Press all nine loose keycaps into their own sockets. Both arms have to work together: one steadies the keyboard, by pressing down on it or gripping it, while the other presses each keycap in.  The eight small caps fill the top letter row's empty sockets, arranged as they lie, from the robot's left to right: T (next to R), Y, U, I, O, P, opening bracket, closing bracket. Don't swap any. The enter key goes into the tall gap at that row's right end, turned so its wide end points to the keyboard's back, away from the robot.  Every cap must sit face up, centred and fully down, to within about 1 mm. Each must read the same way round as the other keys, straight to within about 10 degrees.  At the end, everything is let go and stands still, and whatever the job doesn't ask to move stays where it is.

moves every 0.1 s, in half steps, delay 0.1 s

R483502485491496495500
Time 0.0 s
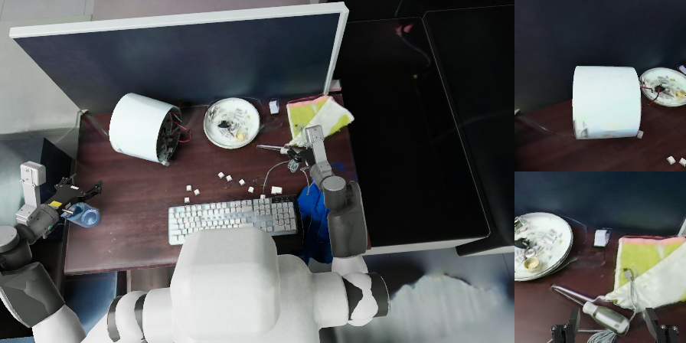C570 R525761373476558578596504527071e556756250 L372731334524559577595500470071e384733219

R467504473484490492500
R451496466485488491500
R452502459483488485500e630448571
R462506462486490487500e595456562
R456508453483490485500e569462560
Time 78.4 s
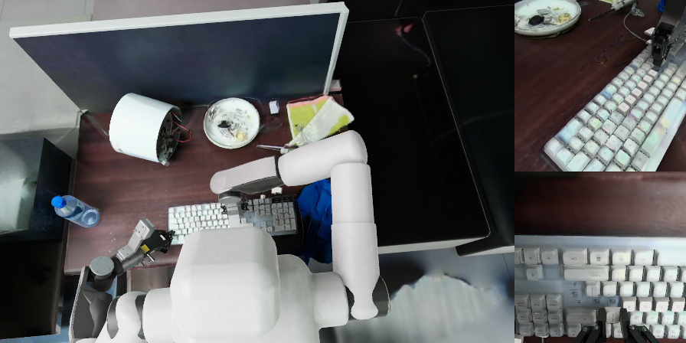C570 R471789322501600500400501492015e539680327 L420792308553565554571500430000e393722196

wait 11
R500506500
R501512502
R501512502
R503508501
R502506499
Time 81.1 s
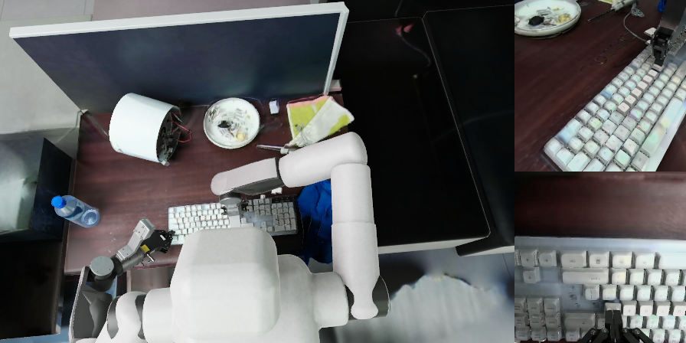C570 R470791321500600500400500491000e539683327 L420792308553565554571500429000e393722196

R503510501 L498506496
R502510499 L498506496
R502510499 L498506496
R503510501 L498506496
R503510501 L498506496
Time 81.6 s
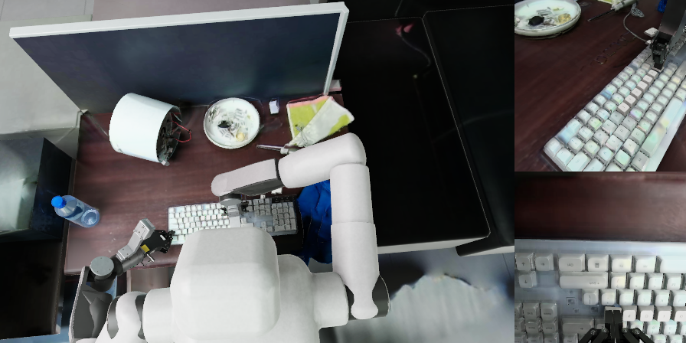C570 R470792321500600500400500491000e539684327 L420792308553565554571500429000e393722196

R503508501 L499504498
R503504501 L499502498
hold
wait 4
R503486501
R503472501
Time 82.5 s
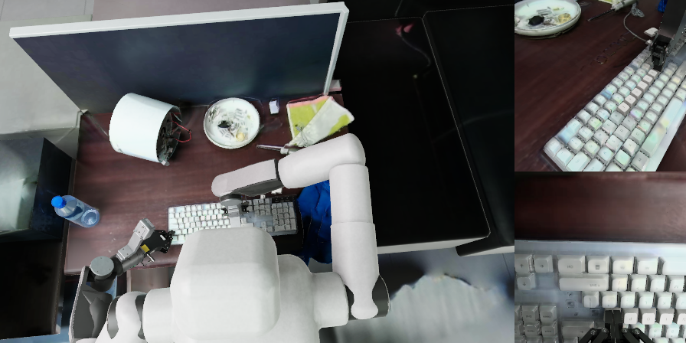C570 R471793321500600500400500491000e539684327 L420792308553565554571500429000e393722196

R515474515500504500526
R531482528501508502526
R548492541500510500520
R556496546500510500500
R544498538500508500500
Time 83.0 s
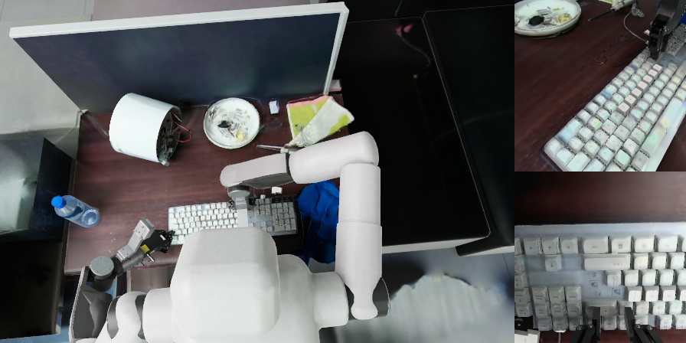C570 R477789326500600500400500495025e545681327 L420792308553565554571500429000e393722196

R541498535500508500500
R536498535501506502500
R536498535500506500500
R529498527500506500500
R515498515
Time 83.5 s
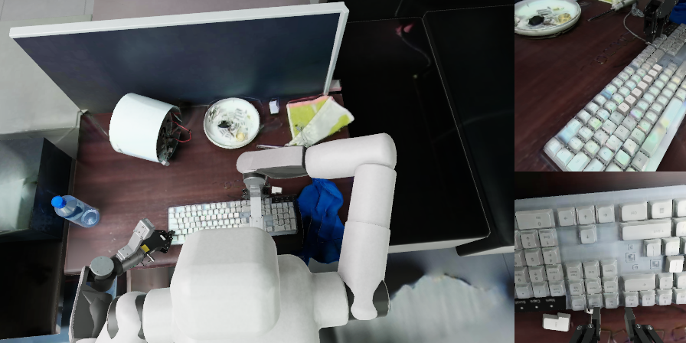C570 R488789335500600499400500501026e554680326 L420792308553565554571500429000e393722196

R513502510
R514504512500502500500
R514504513
R511504511500504500500
R510506509
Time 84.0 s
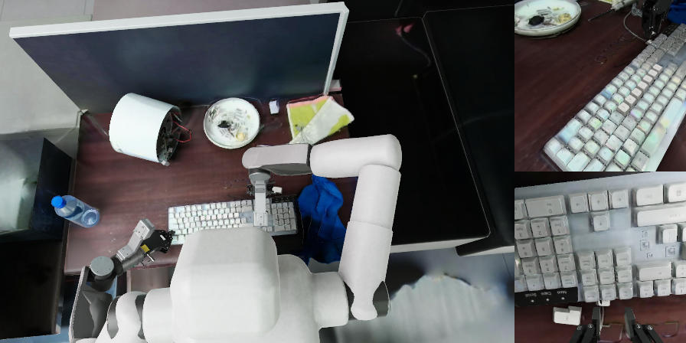C570 R491790338500600500400500503026e556680325 L420792308553565554571500429000e393722196

R510506509500504500500
R512506508
R507504506
R503502503
hold
